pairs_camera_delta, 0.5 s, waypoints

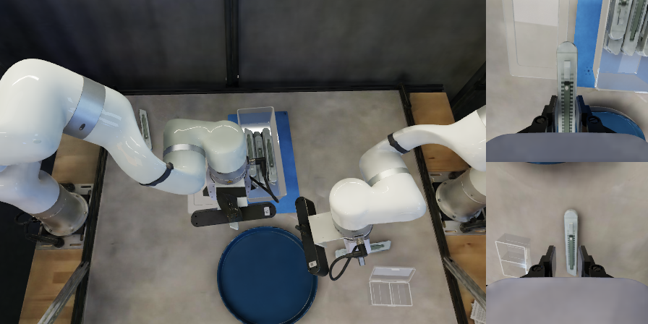R 269 201 889, 27 48 83, -14 -84 53, 27. L -32 92 917, 0 47 89, 99 -13 7, 22. Camera 978, -1 -43 -90

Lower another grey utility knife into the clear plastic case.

R: position x=+0 y=+0 z=+0 rotation rx=+0.0 ry=-0.1 rz=+0.0 grip=-1 | L: position x=+76 y=-137 z=+70 rotation rx=+1.8 ry=+1.6 rz=+2.4 grip=-22
